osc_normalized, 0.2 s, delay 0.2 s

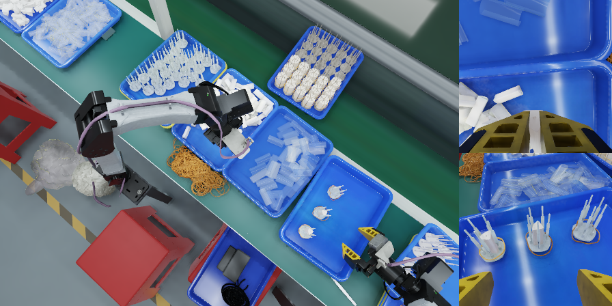R 290 -288 123, 19 88 -43, 98 -22 -1, 62. L 304 169 119, 8 -26 -96, -99 12 -11, 6. Camera 92 3 947, 21 16 -96, 62 -78 0

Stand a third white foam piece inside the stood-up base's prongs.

[0.000, 0.000, 0.000, 0.000, 0.000, 0.000, -0.32, 0.043, -0.151, 0.041, -0.134, 0.018, 0.011, 0.90]
